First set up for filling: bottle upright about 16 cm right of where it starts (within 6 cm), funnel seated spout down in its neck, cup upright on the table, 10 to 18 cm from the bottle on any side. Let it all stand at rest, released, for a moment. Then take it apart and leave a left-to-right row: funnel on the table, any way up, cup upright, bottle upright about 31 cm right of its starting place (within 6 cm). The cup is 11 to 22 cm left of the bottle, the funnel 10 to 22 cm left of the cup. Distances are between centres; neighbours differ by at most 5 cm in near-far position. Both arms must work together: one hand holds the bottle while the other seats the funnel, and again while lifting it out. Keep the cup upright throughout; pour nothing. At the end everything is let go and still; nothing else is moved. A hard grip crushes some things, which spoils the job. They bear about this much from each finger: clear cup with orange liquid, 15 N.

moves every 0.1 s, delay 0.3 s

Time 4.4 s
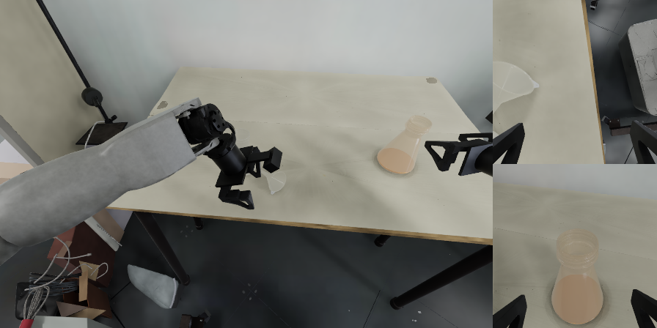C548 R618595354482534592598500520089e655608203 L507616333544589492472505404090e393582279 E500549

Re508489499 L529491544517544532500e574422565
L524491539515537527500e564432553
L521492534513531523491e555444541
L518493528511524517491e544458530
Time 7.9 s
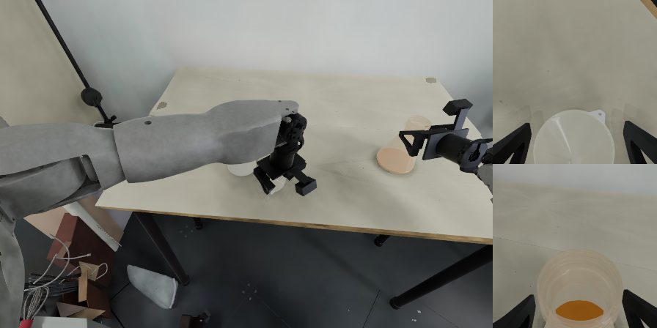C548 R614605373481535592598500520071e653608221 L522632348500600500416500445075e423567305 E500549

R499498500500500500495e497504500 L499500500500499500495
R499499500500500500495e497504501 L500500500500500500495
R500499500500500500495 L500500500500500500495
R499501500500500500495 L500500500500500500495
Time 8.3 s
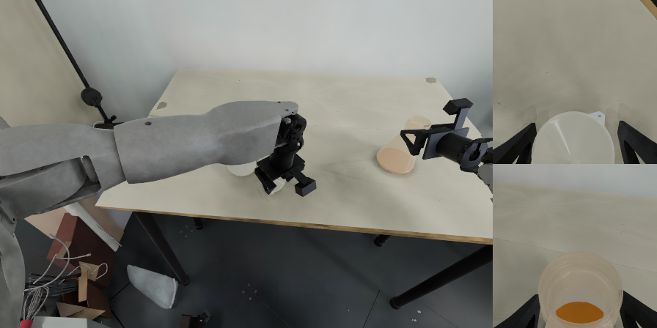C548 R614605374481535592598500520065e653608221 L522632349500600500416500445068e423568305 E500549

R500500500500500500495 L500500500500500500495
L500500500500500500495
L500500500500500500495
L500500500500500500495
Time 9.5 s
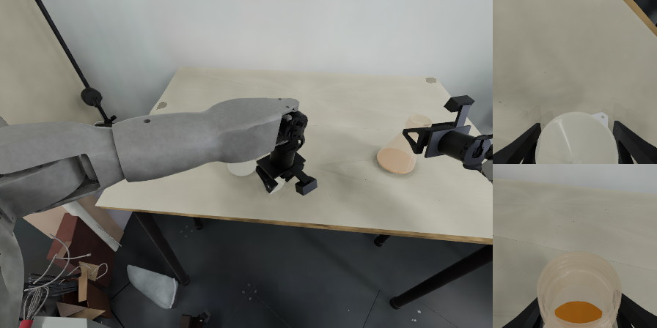C548 R613601373480537591598501521058e653608223 L522627348499600499416498446061e423566305 E500549

R501493501e504494501 L499496500
R501496501e504495500
R501495501 L498501500
R502493501
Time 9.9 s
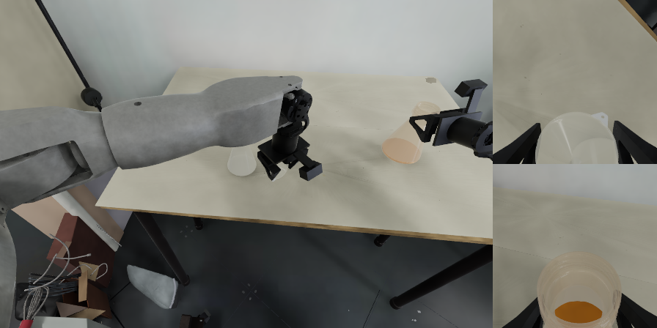C548 R613594373481536591598501520058e654607224 L522618350500600502416501446061e423562306 E500549

R502494501
R501495501
R500497500
hold
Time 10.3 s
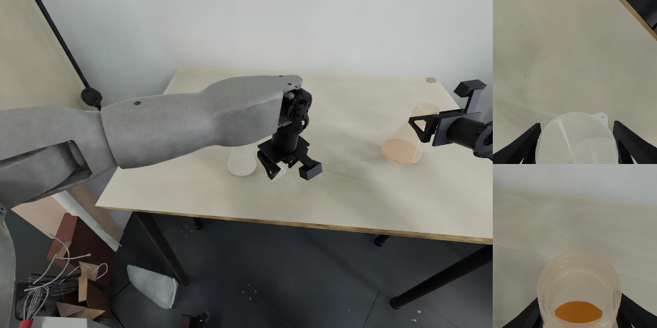C548 R614594374481536591598501520058e654606225 L522619350500600501416501445061e423561306 E500549

hold
hold
hold
R494500501500499500500 L500498499499498499500
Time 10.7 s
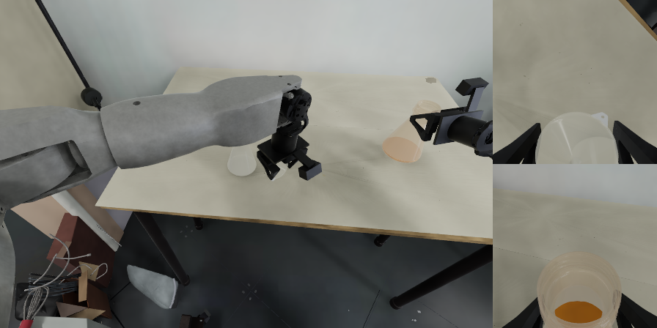C548 R614593374481536592598500520058e654606225 L522619350500600501416501445061e423562305 E500549

R488501501500497500500 L500495499498496498500
R474501502500495500500 L500491500496493497500
R465500503500494500500 L500487500494491496500e496491500
R469498503501494500500e498499512 L501488501496493496500e496488501
R469497503501494501500e497499513 L499486504497492496500
R468498503500494500500 L500482505497491495500
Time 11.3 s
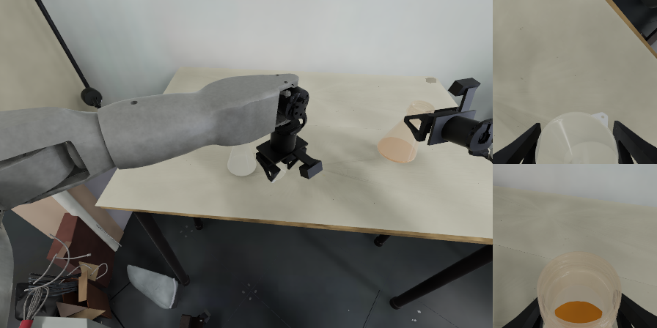C548 R606593374477536591597500524058e654606227 L522617347504600494421499439061e422561305 E500549

R464495504501493500500 L501483503495490494500
R471496503501495500500 L500489502497493496500e495490499
R470499503500495500500 L500490502497493496500e493489499
R467500503500494500500e493501516 L499486503497491495500
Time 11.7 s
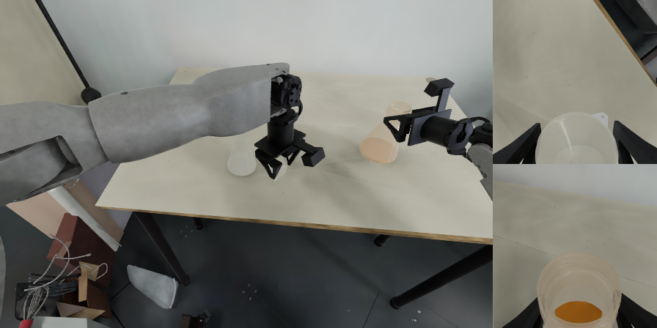C548 R594594376470536588595500532058e652606232 L522612347511599489429500430061e420559305 E500549

R461498504500493501500e492501519 L501480504497490493500
R474496504501495501500 L499487504498493495500
R474496504501495500500 L498491503497493496500
R468499504500494500500 L500487503497491494500e491493496
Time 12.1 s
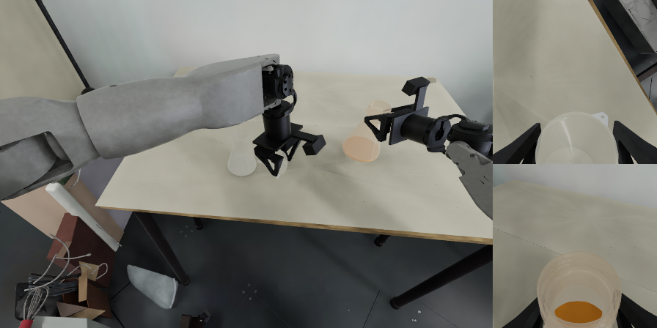C548 R581595376463536586592500540058e649608238 L522607347519597484437500422061e417558304 E500549

R461500504500493500500 L499487503496489493500e488494495
R471499503500495501500 L496489504498493496500
R472503502500495501500e493500513 L495488506498492495500
R469508503500495500500e492500514 L496483507498489492500
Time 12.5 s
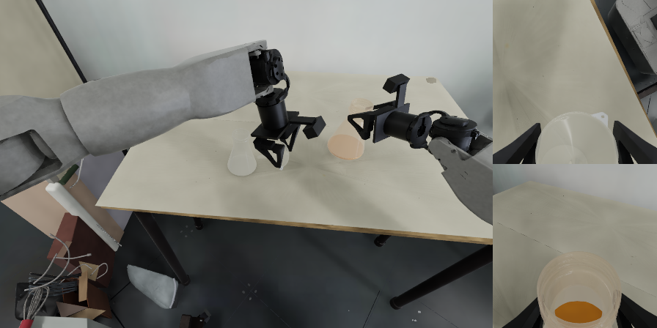C548 R570594378457535583589500546058e646609243 L523604347529594481447499415061e414557302 E500549

R472505504501496500500 L495484507498489492500
R475512504500497500500 L491486507497488491500
R476518503 L491486507496485489500
R481521502 L489486507496484488500
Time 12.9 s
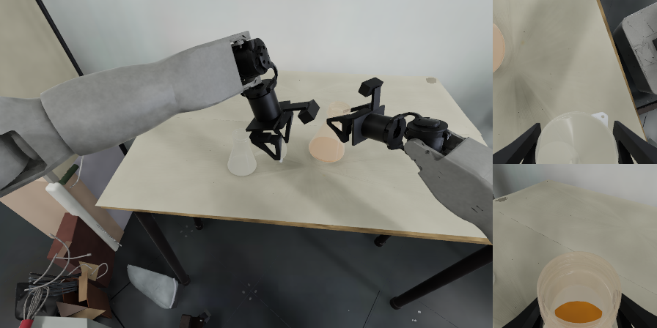C548 R558597378451536580585500552058e642610248 L521595351539591484459501409061e410558300 E500549

R488520500 L487485509496484488500
R494514500 L488482509498484488500
R499507500 L489483508498484488500
R500502501e503496501 L489485507499484488500
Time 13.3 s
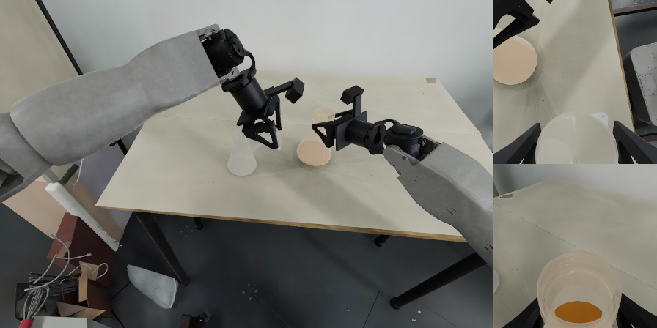C548 R551602379450535579585500553058e638613250 L518590353554583487476501403061e403562295 E500549

Re504496501 L489487508499484487500
L487489508500484487500
L486492509500484488500e481513478
L484494510501484489500e481511478
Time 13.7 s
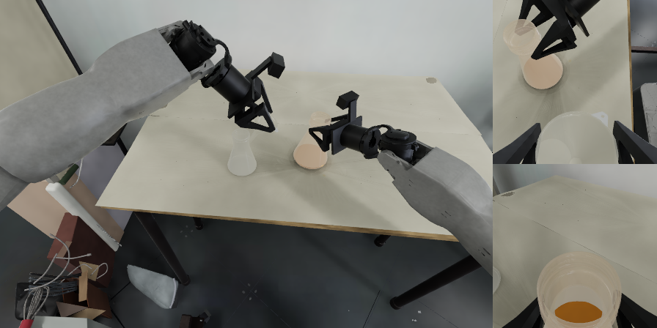C548 R550605379449535579584500554058e638613250 L514580358572570503502502400061e396569288 E500549

L482493512502484489500
L483488514505484488500
L484495512504485488500
L485498510504485488500e487512479
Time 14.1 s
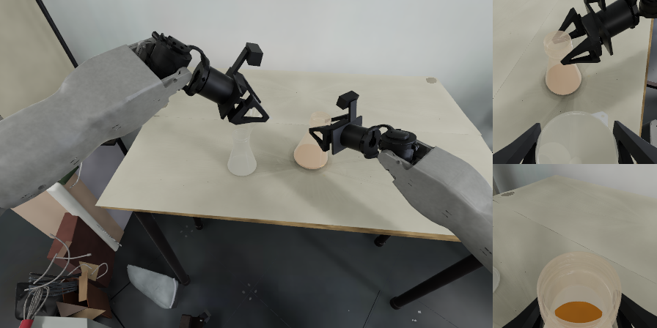C548 R550605379450535579584500554058e638613250 L509575363580556522526501403061e389575280 E500549

L485497510504485489500e488510480
L486495509504488492500
L489493508504491493500
L495497504502495495500
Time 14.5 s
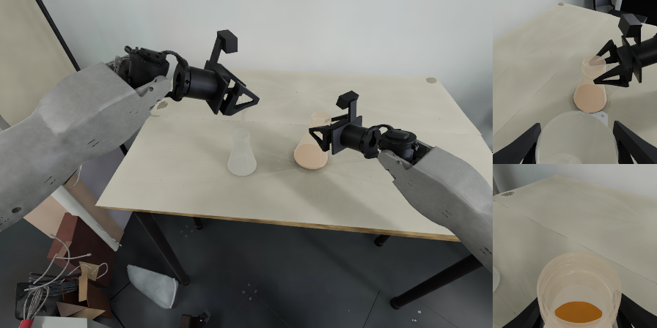C548 R550605379450535579584500554058e638613250 L503572368581541542546500411061e385581272 E500549

L498499501501497497500
R500500499500499500525
R500500500500499500525 L500497501
R500500500500500500515 L500497501
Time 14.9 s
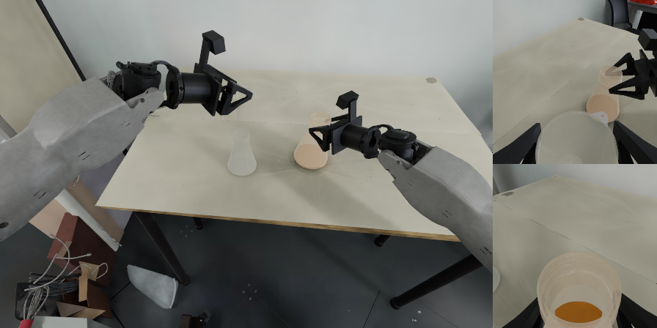C548 R550605379450535579584500554058e638613250 L500571370579534551554500416061e383583269 E500549

L500497501
L500498501
hold
hold
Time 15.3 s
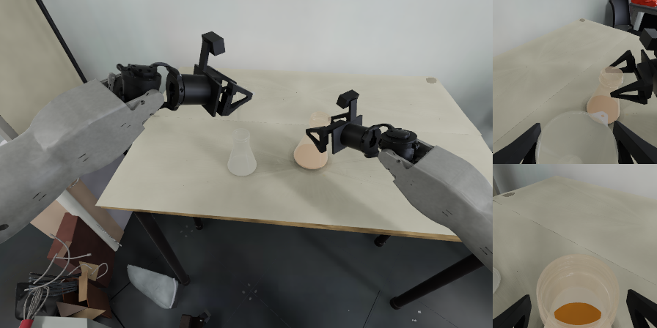C548 R550604380449535579584500554081e638612250 L500570370579534551554500416061e383583268 E500549

R504498494
R508495488
R513493477
R517492471
R513496475 Le498495500
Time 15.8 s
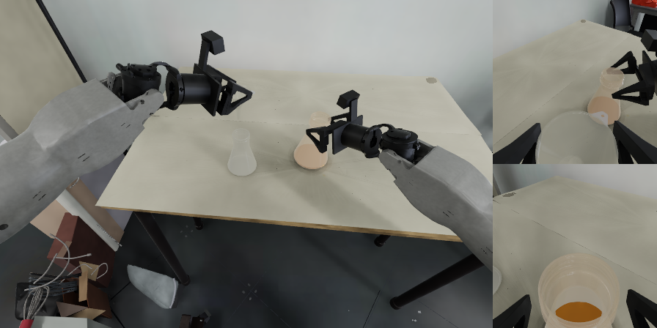C548 R551603378449534579584501554081e640612248 L500570371579533552555500416061e383583268 E500549

R501504474501499500500 Le497494500
R491507470502498501500
R488508475 L499497500
R482513482501498501500
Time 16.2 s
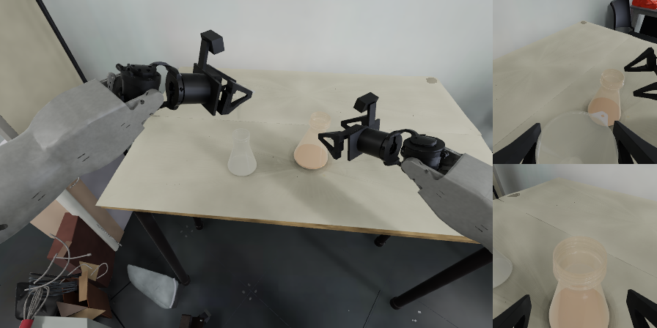C548 R556600369449534579584500554081e646609242 L500570371579533552555500416061e383583268 E500549

R476512488502499502500
R470512487503498502500
R462512488502497503500
R462511493502497503500
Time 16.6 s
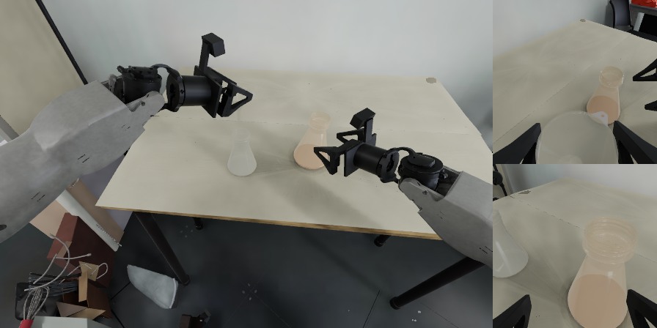C548 R550603361447531579583500556081e646612237 L500571370579533552555500416061e383582268 E500549

R462506497503498503500
R462504499503498502500e471523508
R463503502503498502500e469522509
R460504501503497503500
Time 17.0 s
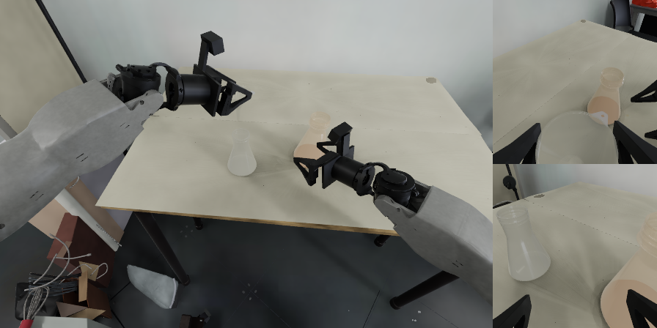C548 R535608357443527577580501560081e639618238 L499570370579533552555500416061e383582268 E500549

R474503501502498502500
R478501500501499502500
R481500501502499501500
R479500501
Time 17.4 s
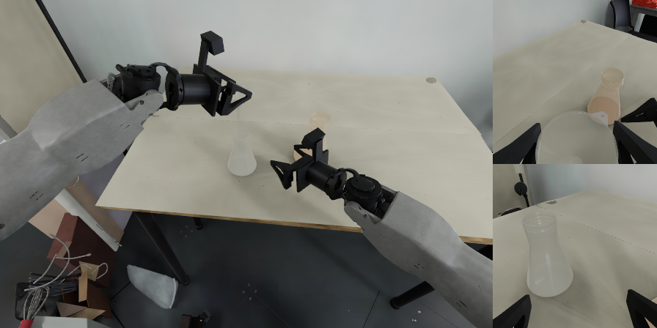C548 R522610357440523577579500561081e630625241 L499570370579533552555500416061e383582268 E500549

R479500499502499502500
R484500499
R492500501
R493500500
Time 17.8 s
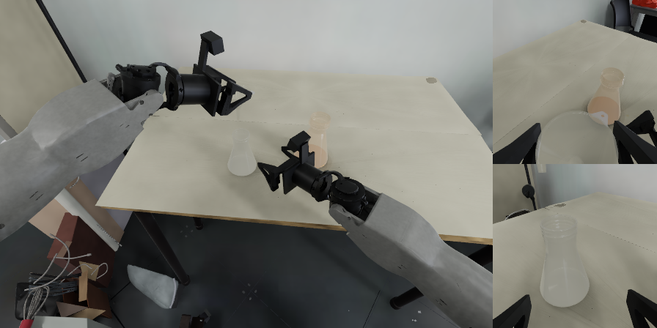C548 R515611357438520576578500563081e625627243 L499570371579533552555500416061e383582268 E500549

R493500500501500500500 Le498495500
R493500500 Le498495500
R491500499
R492499499501499501500
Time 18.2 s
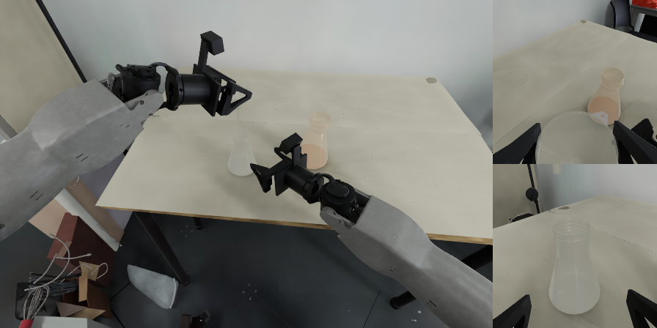C548 R511611357438519576578500563081e622629244 L499570370579533552555500416061e382582268 E500549

R494499500
R497500501e494504498
Re495504498
R498500499
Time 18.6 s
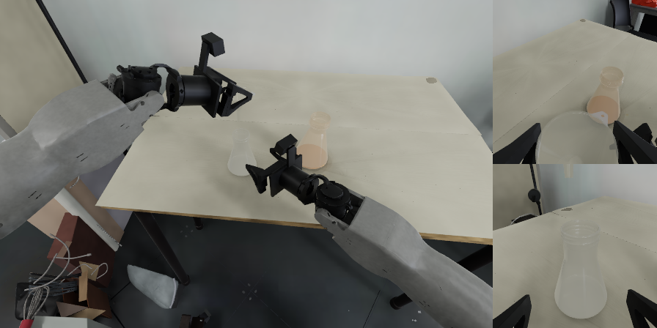C548 R508611356437518576577500563081e620630244 L500571370579533552555500416061e382581268 E500549

hold
hold
hold
hold
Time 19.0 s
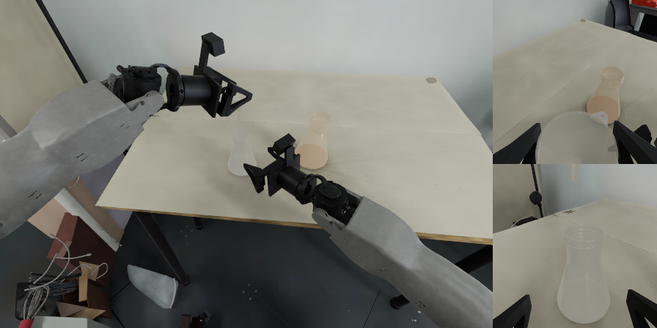C548 R507610356437517576577500564081e619630244 L500571370579533552555500416061e382581268 E500549

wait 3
R498501506500500500495 L500500500500500500506
R497501511500500500495
R492502522500501500492
R486500529501500500492
R479501531501500500494
R476501530
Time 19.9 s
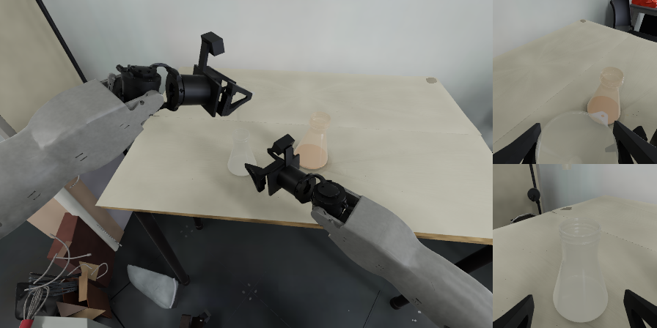C548 R507613360438518576578500563075e616631247 L500570370579533552555500416061e382581268 E500549

R480499524
R484498517
R493498509500500501495
R498498503500500500495e494502501
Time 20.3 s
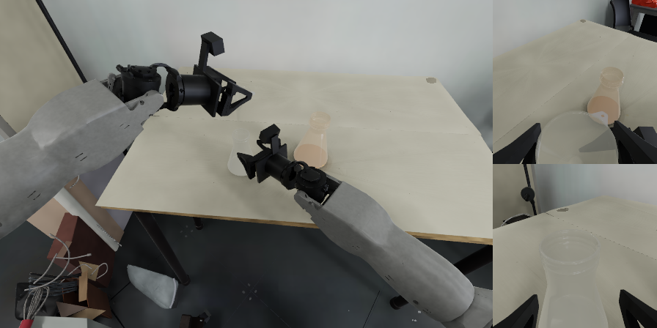C548 R499615371438519576578500563069e609631254 L500570370579533552555500416061e382581268 E500549

R500499501500500500492
R500499501500500500492
R499499500500500501492
R499500500500500501492
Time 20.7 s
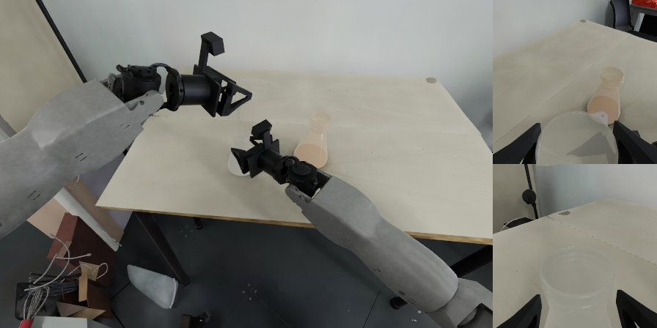C548 R497614373438518576577500564063e605631257 L500570370579533552555500416061e382581268 E500549

R500500500500500500492
R500500500500500500492
R500500501500500500492
R500500500500500500495
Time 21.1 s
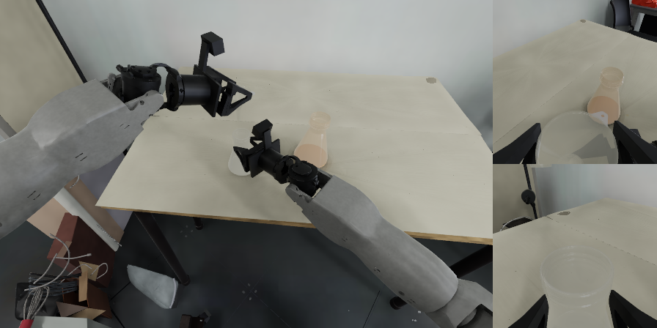C548 R497614373438518576577500564050e605631256 L500570370579533552555500416061e382581268 E500549

R500500500500500500495
R500494500500500500506
R500488500
R500484500
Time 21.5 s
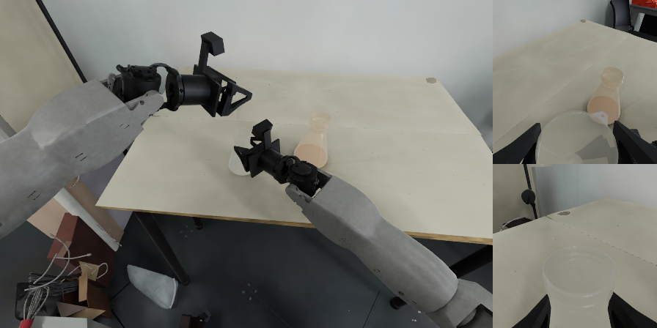C548 R497614373438518576577500564048e605631256 L500570370579533552555500416061e382581268 E500549

R500481500
R499481501
R499484501
R499488500
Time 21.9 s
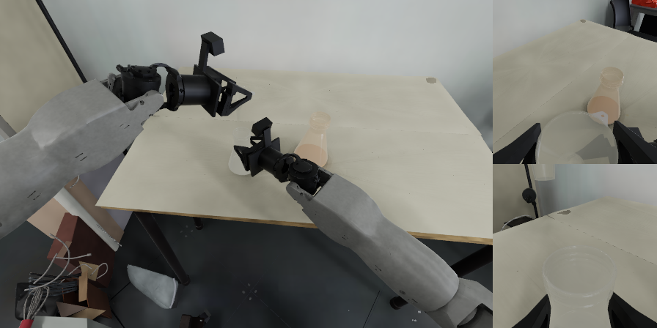C548 R497611373437519575577500564048e605631257 L500570370579533552555500416061e382581268 E500549

R500490500
R500491500
R500490501
R500488500
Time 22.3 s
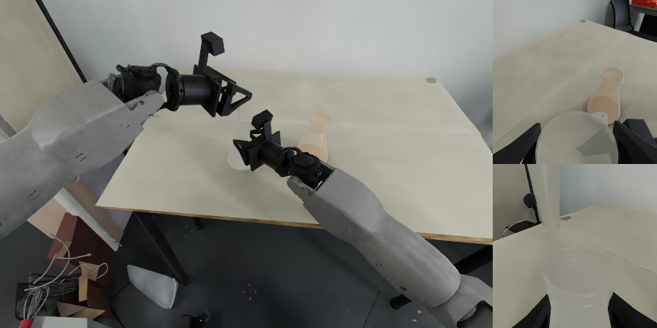C548 R497607373437519575577500564048e604630259 L500570370579533552555500416061e382581268 E500549

R500490500
R500493500
R500497501
R500498500
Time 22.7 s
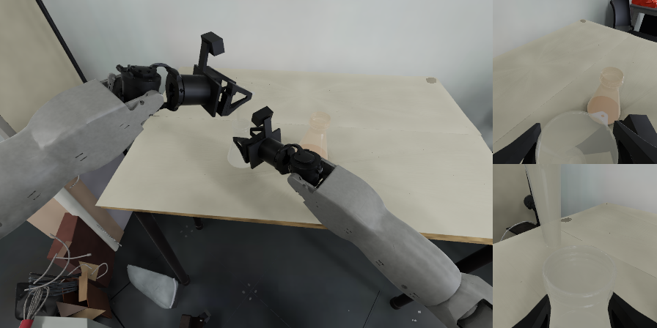C548 R497605373437519575577500564048e604630259 L500570370579533552555500416061e382581268 E500549

R500497500
R500497500
R500498500
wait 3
R505499499 L504501500
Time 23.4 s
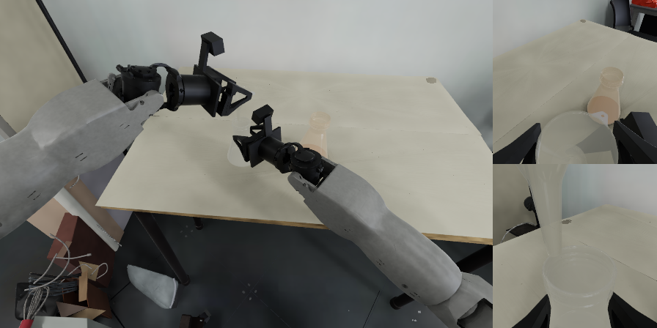C548 R497604373437519576577500564048e605629259 L500570370579533552555500416061e382581269 E500549

R509500498 L509501499
R519501495 L521501496
R529505493 L531501492
R536508491 L540503489
R538508490 L542504489
R528507491 L533503492
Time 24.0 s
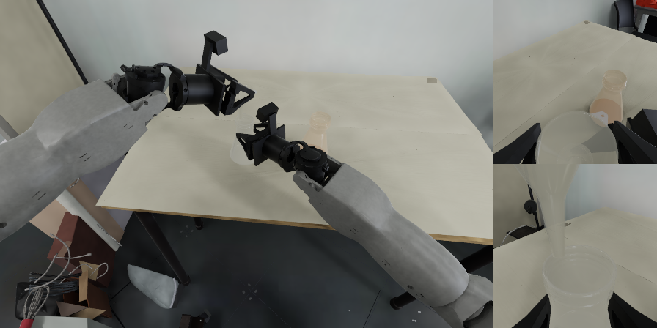C548 R502602372437517576577500564048e609629257 L504570370578532554557501418061e385583271 E500549

R527509491e519500479 L533505491
R528511491e519501477 L532507493
R522511491 L526508494
R519517493 L524511493
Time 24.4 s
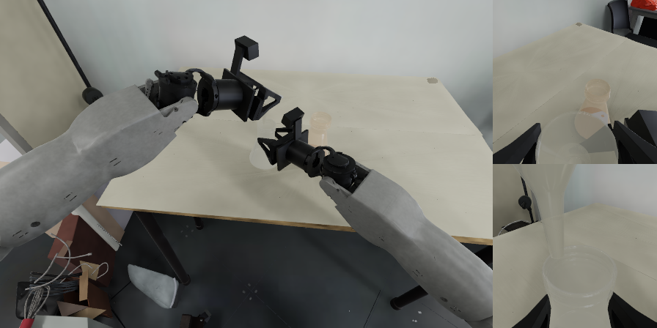C548 R516604369438518576578500563048e619627250 L517571367579532553556500417061e392586276 E500549

R515516495 L518513496
R512515495 L514514497
R510512496 L512512497
R508511497 L510512498
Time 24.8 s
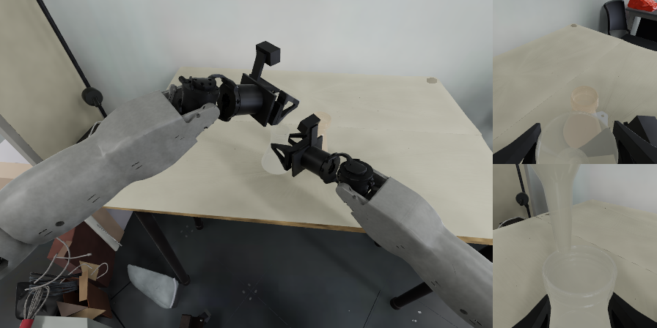C548 R523607366438518576577500563048e623627245 L525574366579532552555501417061e396589279 E500549

R506510498 L507510499
R504510499 L506509499
R503510499 L504509500
R504510499 L505510500e501500501
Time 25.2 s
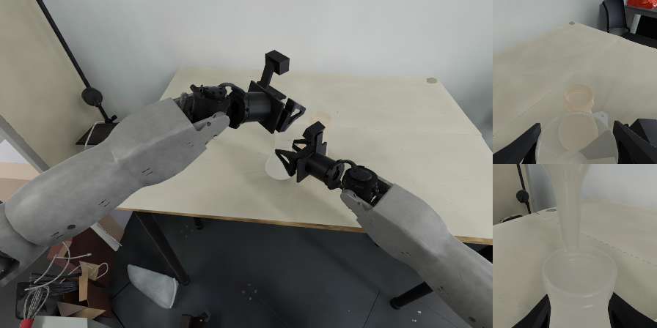C548 R525610365438518576577500563048e626627242 L529577364579532552555501416061e398591280 E500549

R503510499 L504509500
R502509499 L502507501
R501506499 L500503501
R501504499
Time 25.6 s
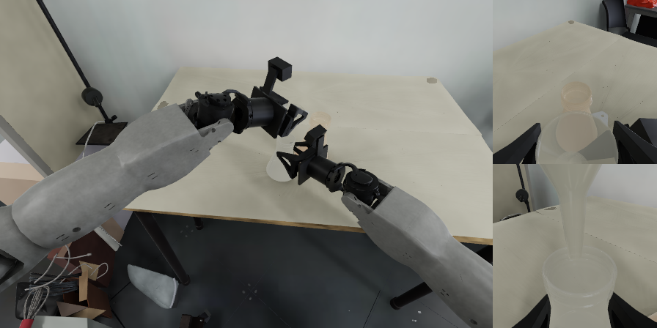C548 R526613365438518576577500563048e626627241 L531582364579533551554500416061e399592279 E500549

R501503499
R500503499
R500503499
R500501500
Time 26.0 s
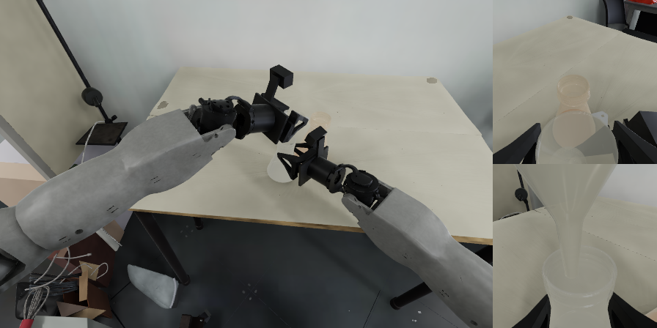C548 R527613365438518576577500563048e626627240 L531583364579533551554500416061e399592279 E500549

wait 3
L500502503
L499504505
L499515506
L500523505
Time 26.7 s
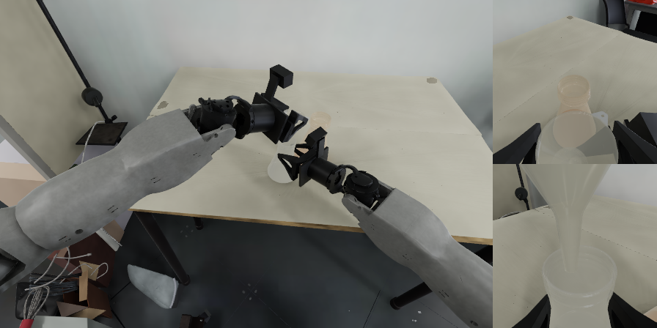C548 R527614365438518576577500563048e627627240 L531583364579533552555500416061e399592279 E500549

L500530503
L502537499
L502530497
L502521498
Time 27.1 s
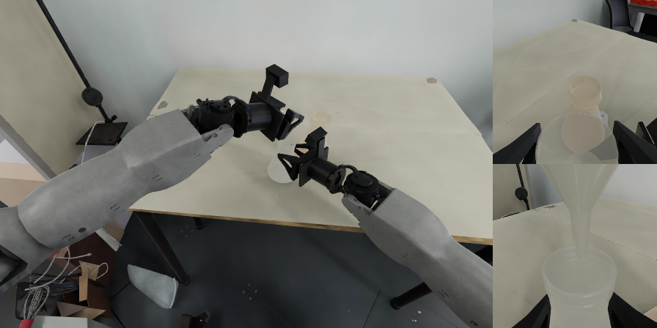C548 R527614365438518576577500563048e627627240 L529587368579531553556502417061e399593279 E500549

L502510498e503508497
L501505500e503507498
L501503500500500500518
L501504499500500501518
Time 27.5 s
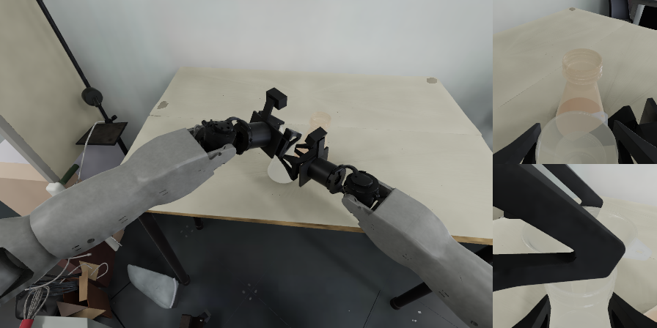C548 R527614365438518576577500563048e627627240 L530597367579533552555501416061e399596277 E500549

L500503499499500501513
L501502499
L501502498
hold
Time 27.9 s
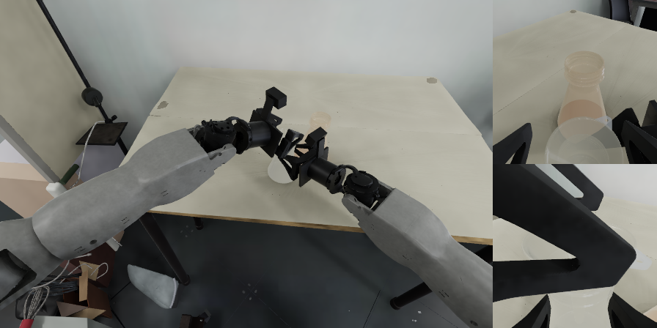C548 R527614365438518576577500563048e627627240 L530597367579532552555501416077e400597276 E500549

hold
R500501500501500501525 L496499497
R500500500501500501525 L492496494
R501501499500500500517 L482492488
R501501499 L473488484
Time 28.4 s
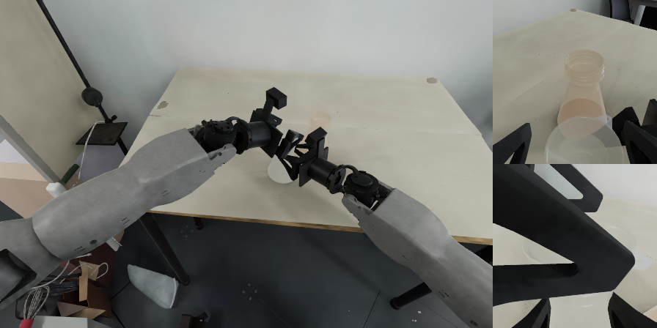C548 R527613365437517576577500563055e627627240 L530597367579533552555501416078e399597276 E500549

R506500493 L470488485
R510498488 L473491487
R514498483 L484497491
R514497485 L493500495
